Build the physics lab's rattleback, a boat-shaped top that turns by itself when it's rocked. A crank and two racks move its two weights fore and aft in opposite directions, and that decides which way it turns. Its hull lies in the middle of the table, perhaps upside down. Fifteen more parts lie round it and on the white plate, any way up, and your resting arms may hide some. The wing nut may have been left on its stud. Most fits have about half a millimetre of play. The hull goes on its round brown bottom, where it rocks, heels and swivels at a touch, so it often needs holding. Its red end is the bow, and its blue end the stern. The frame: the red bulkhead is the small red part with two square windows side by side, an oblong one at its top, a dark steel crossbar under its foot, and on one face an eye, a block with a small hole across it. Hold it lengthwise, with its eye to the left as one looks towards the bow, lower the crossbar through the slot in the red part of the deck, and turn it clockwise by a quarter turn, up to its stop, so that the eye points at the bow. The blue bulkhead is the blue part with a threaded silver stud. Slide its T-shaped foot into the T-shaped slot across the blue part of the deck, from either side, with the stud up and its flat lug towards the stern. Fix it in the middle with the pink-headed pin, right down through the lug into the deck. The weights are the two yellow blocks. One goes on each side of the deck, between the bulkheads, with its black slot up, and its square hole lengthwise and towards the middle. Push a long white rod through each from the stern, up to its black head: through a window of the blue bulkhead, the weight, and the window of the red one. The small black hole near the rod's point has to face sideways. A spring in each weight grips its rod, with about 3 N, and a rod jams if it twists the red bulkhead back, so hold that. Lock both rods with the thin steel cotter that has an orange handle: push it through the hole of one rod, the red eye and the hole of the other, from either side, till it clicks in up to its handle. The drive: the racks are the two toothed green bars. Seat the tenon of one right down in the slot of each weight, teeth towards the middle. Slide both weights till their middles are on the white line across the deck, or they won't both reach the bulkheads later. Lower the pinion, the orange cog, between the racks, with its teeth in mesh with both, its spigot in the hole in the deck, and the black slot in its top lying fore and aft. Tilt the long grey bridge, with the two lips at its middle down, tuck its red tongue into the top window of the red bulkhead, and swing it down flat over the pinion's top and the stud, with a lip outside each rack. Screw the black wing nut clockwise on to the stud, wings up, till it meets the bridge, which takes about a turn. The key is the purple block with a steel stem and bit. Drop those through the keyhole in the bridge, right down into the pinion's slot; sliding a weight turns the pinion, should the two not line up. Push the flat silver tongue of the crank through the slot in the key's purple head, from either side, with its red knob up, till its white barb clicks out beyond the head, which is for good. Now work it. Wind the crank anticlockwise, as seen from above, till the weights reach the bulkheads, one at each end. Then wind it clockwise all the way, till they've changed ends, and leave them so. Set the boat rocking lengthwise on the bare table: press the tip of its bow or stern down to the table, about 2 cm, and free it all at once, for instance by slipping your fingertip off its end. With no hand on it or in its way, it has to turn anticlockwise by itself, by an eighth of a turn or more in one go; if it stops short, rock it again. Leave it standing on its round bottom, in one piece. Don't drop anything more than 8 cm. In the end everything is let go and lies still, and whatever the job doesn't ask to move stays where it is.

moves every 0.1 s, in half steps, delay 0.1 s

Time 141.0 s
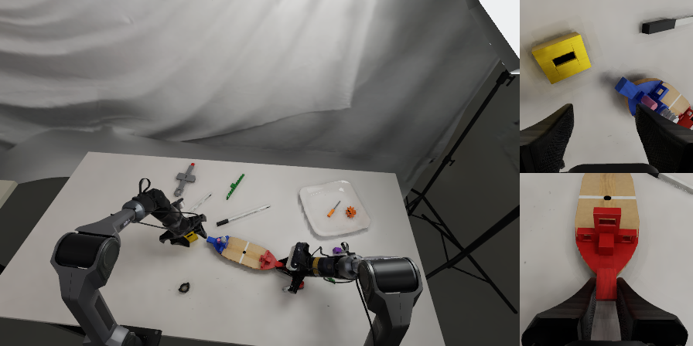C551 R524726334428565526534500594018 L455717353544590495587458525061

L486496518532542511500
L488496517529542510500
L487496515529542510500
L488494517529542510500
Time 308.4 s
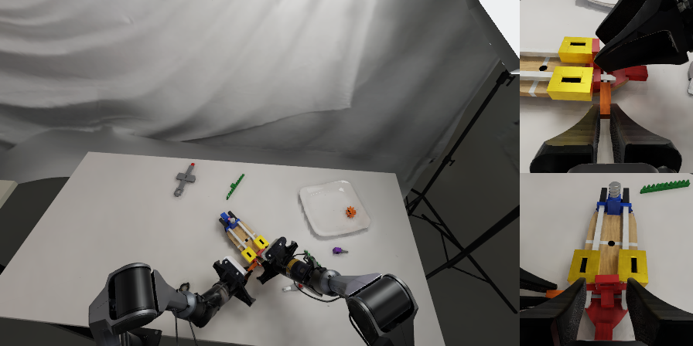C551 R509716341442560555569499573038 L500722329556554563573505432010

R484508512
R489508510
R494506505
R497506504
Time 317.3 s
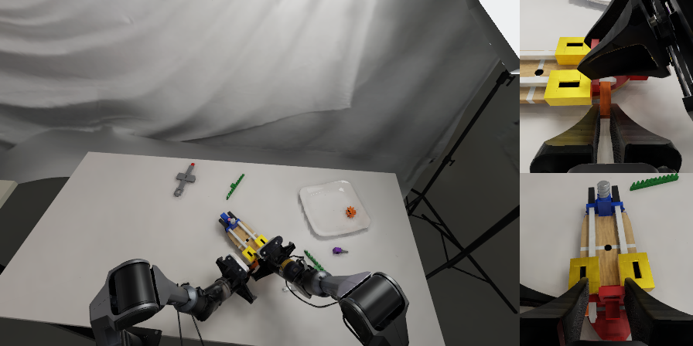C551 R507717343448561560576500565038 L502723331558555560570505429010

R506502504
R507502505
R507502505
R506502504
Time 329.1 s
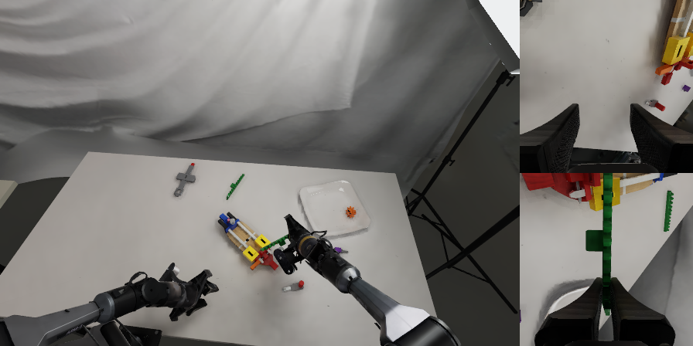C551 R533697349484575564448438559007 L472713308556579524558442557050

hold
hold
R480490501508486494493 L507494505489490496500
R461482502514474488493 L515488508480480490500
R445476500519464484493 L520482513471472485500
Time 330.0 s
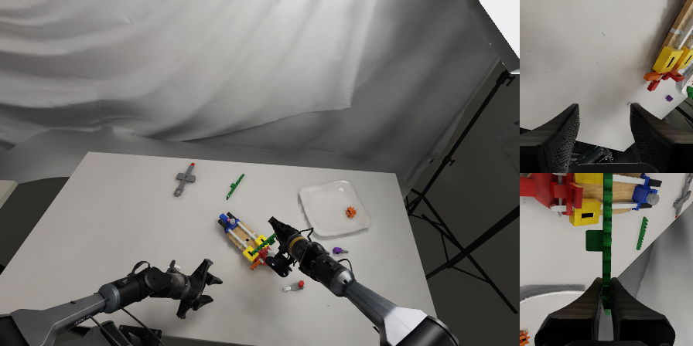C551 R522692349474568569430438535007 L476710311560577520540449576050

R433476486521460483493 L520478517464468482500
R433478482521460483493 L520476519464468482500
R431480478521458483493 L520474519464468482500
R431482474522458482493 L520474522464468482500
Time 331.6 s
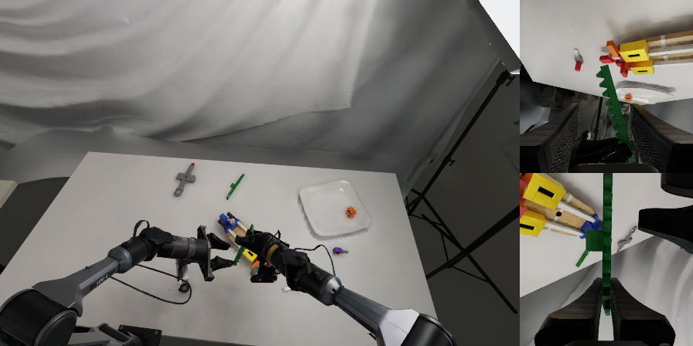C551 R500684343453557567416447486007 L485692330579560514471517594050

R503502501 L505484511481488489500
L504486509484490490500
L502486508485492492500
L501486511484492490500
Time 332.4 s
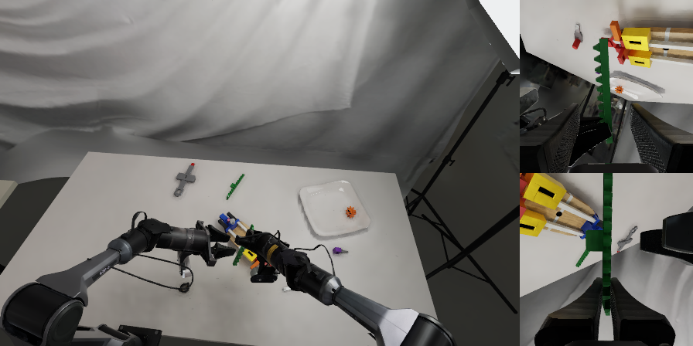C551 R500684343453557567416447486007 L486687335583554514463535586050

L503494501491496495500
L501496497495498498500
L501498497
L501498497
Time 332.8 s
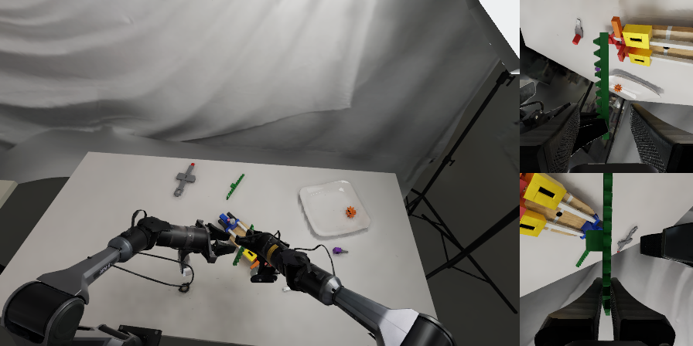C551 R500684343453557567416447486007 L486686335584553514462538584050

L500498496
L501498497
hold
hold
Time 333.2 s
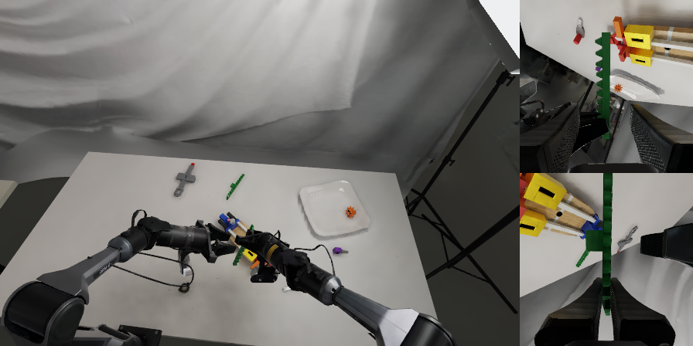C551 R500684343453557567416447486007 L486686335584553514461539584050

hold
L515510499501502497486
L527518500501502497486
L531522500503502496492
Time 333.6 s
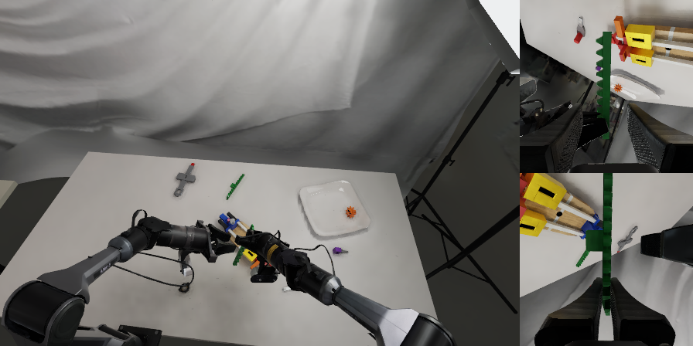C551 R500684343453557567416447486007 L487687335584552514462540583040

L529524504
L522524505
L520524504
L513518503
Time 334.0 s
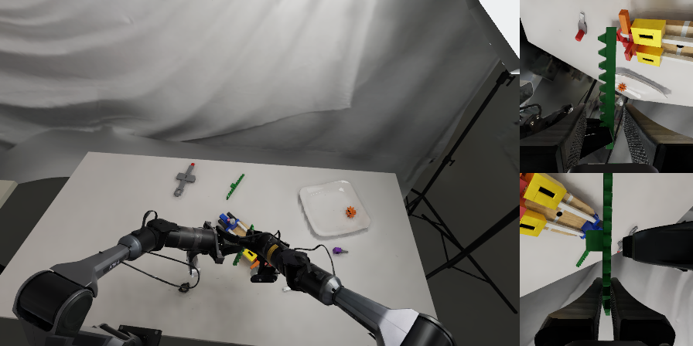C551 R500684343453557567416447486007 L492689336586550513464540584036

L510518502
L511516504
L515518504
L515518504
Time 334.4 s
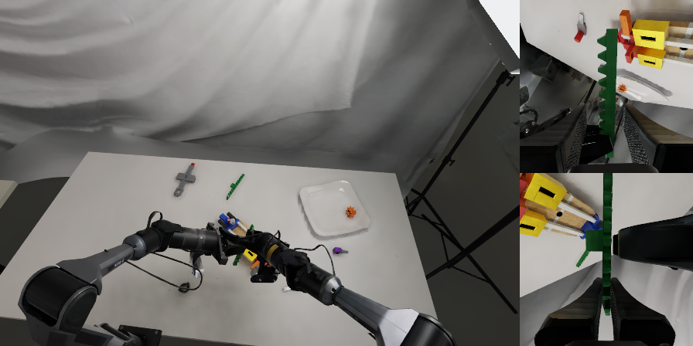C551 R500684343453557567416447486007 L494690336586550513464540584036

L511512504
L507508505
L503506505
L502506504
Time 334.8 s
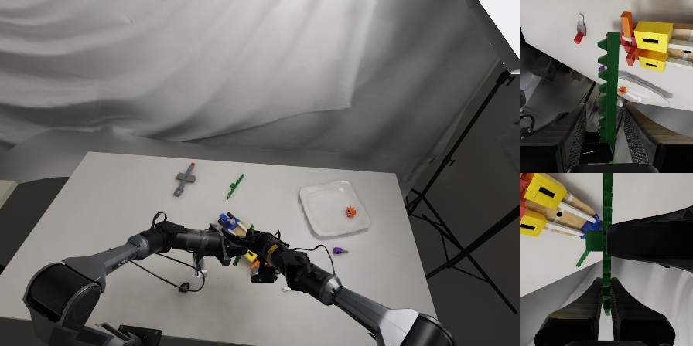C551 R500684343453557567416447486007 L495692336585550513463541584036

L502504504
L502504504
L502504504
hold
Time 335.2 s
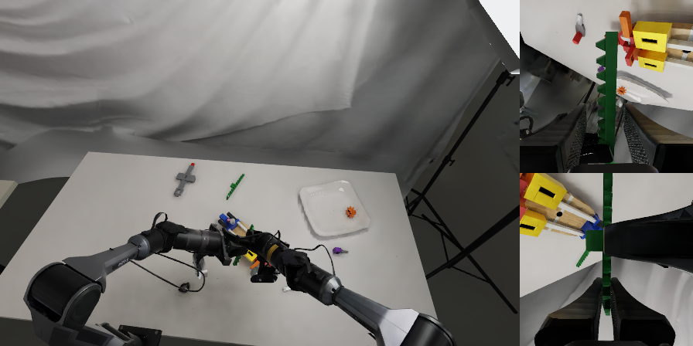C551 R500684343453557567416447486007 L496692336585551513463540584036

hold
hold
hold
L500500500500500500472
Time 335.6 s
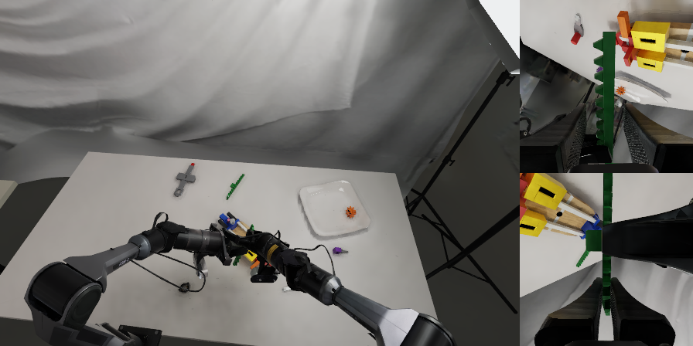C551 R500684343453557567416447486007 L496692336585551514463539584036

L499500498500500500472
L500500500500500500485
L498500501500500500493
L498500501500500500493
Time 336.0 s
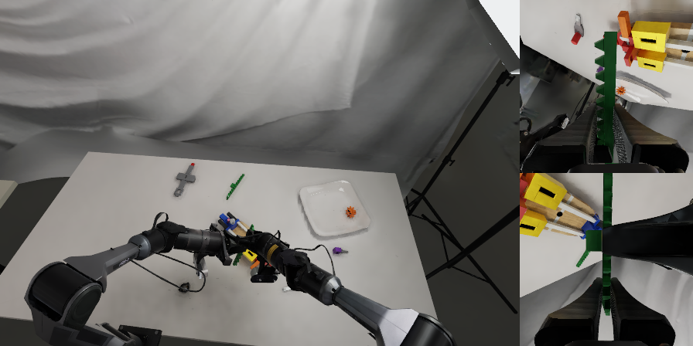C551 R500684343453557567416447486007 L496692336585551514463539584016

L498500501500500500493
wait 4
R500500500500500500514
R500500500500500500514
R500500500500500500511
hold
hold
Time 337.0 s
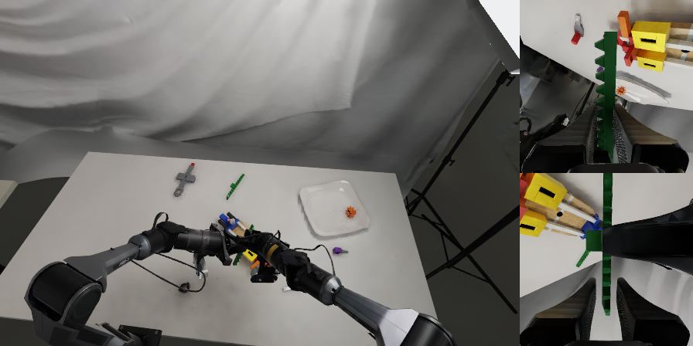C551 R500684343453557567416447486019 L496692336585551514463539584016

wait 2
R511490486
R521480474
R532474464496502502500
R537472462495506504500
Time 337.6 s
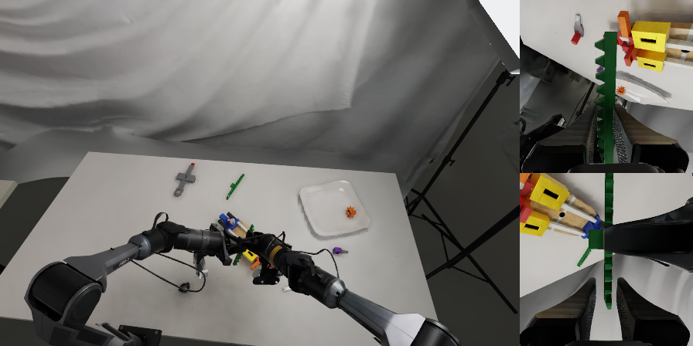C551 R502683341453557567416447487019 L496692336585551514463539584016

R540494472486514513536
R539516483479520521536
R536532496477524527523
R531538500477526529505
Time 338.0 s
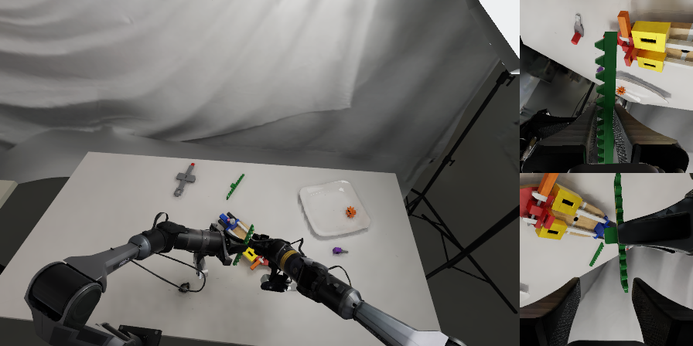C551 R509683337456560567419441499052 L496692336585551514463539584016

R525534501478526533500
R522532500478526533500
R521532498478526533500
R522534496476526534500
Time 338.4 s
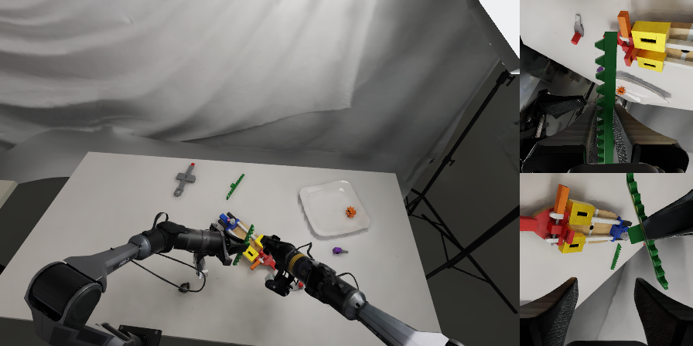C551 R515690337457562566431431521055 L496692336585551514463539584016

R522534496476526534500 L506502490502508504490
R522536494476526534500 L511504481503516505490
R519534493476528534500 L516508474505526511490
R518534491475528535500 L519512466506532513490
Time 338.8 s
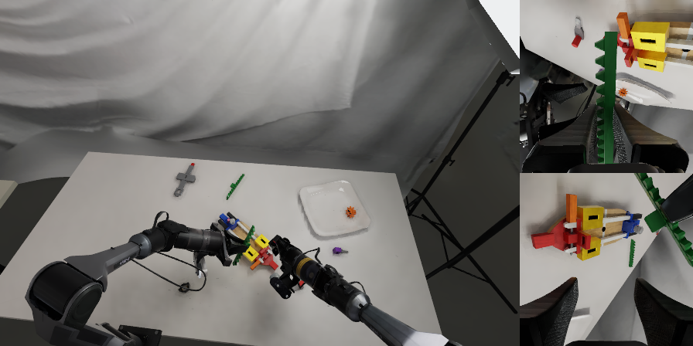C551 R520696336458564564446425539055 L496693335584553511466537587016

R520532490475528535500 L519514462508536516490
R520532490475528535500 L516518461507538519490
R518530487476526534500 L513520463508538521490
R517530485476526532500 L509522464508538521490
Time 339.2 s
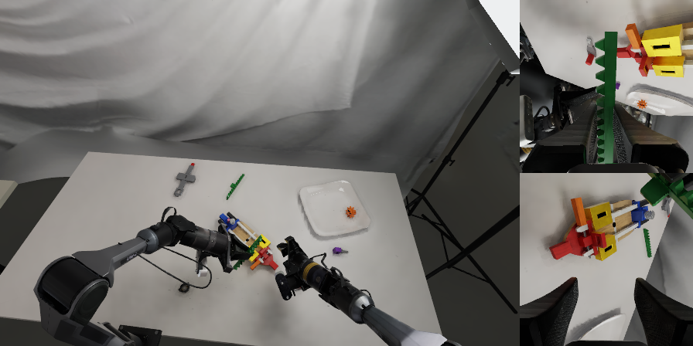C551 R525702334458565563468424557055 L499695330580560497481530594016

R514528484476526532500 L505524469509538522490
R513528485476526534500 L501524470511538522490
R508526485476526534500 L497526475511536523490
R502526486476524534500 L494526478512536525490
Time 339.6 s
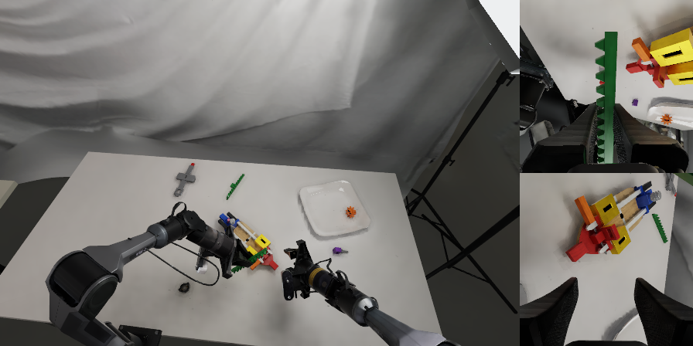C551 R529706332458567561491430570055 L500698326571569485499523597016

R495524489476526536500 L491526482513534527490
R489522492474524537500 L489526487513532527490
R487522495475524539500 L486526494514532529490
R483520497475524539500 L485526496514532529490
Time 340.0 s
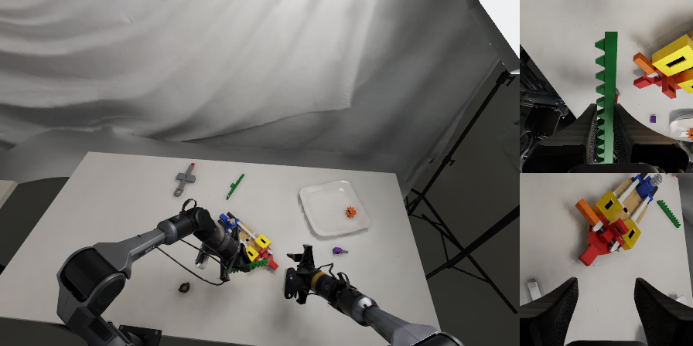C551 R529711330455567559513440579055 L498702324557580478515516598016

R482520495476524536500 L481524503517530530490
R483520497476524536500 L481522507517528530490
R486518498476526536500 L480520514519528531490
R487518500476526536500 L479518517521526530490
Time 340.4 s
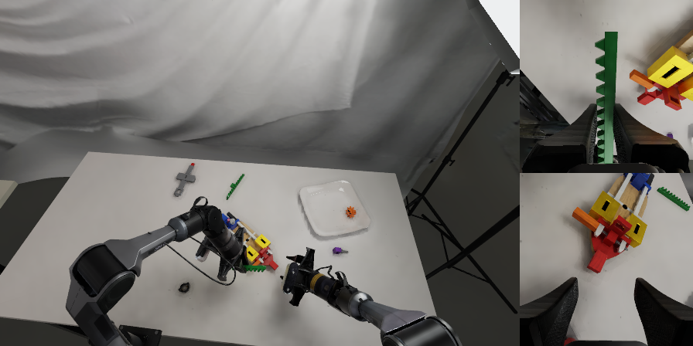C551 R528715329451567556534456583055 L495705325539589478530511595016

R488516499476526536500 L480516523521526530490
R489514501476528536500 L480514528524524531490
R491514500477526536500 L482510531523522529490
R492510502480524532500 L484506530522518527490
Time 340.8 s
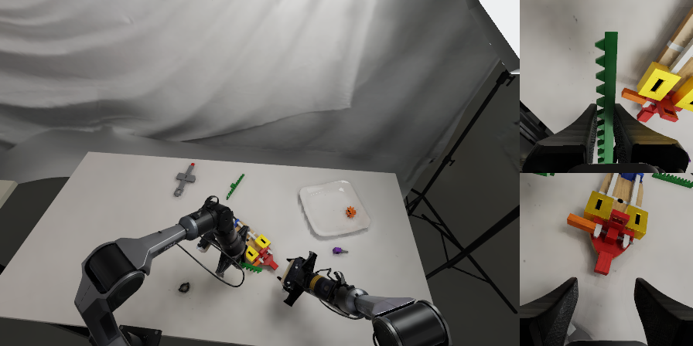C551 R527718329448566554552475581055 L492708329521596484543505590016

R494508501484520526500 L488502526518514522490
R494504501486516522500 L493500521515510517490
R494504501489514519500 L494500519513508514490
R496504500491512518500 L495500518512508512490
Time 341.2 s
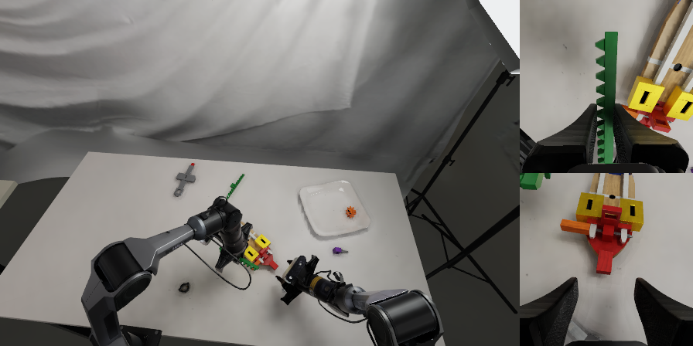C551 R526720329446565554563489577055 L490708333509599492550502587016

R496504500490512516500 L495498518512508512490
R496502502490512516500 L495498518512508512490
R496500502493508512500 L499498512509506509490
R495498503498504510500 L501498506505502506490
